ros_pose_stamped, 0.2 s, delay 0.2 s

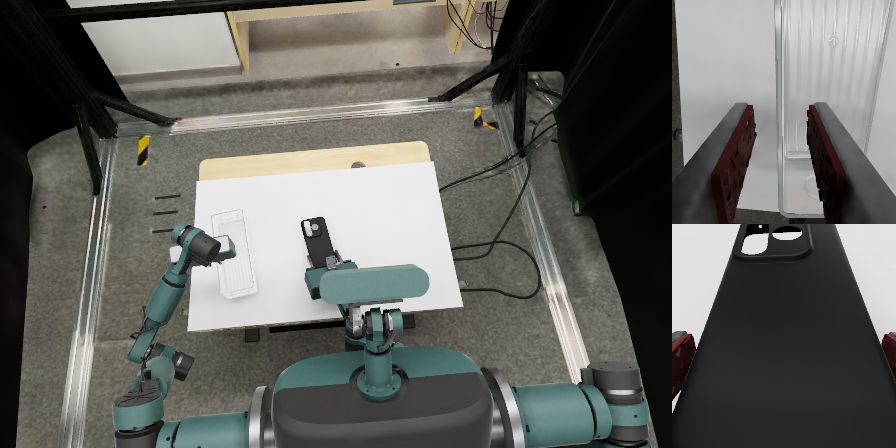R 461 84 42, 83 26 -49, 18 -96 -21, 78. L 453 391 109, 9 1 -100, 13 -99 0, 21. Camera 32 56 1288, 39 -1 -92, -8 -100 -2
right_pose: {position: {x: 0.4614, y: 0.0844, z: 0.0419}, orientation: {x: -0.863, y: -0.030, z: -0.486, w: 0.135}}
right_gripper: {position: 0.0784}
left_pose: {position: {x: 0.4526, y: 0.3909, z: 0.1086}, orientation: {x: -0.997, y: -0.067, z: -0.043, w: 0.003}}
left_gripper: {position: 0.0215}

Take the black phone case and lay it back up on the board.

right_pose: {position: {x: 0.4542, y: 0.0695, z: 0.0340}, orientation: {x: -0.864, y: -0.080, z: -0.494, w: 0.050}}
right_gripper: {position: 0.0373}
left_pose: {position: {x: 0.4526, y: 0.3908, z: 0.1087}, orientation: {x: -0.997, y: -0.067, z: -0.043, w: 0.003}}
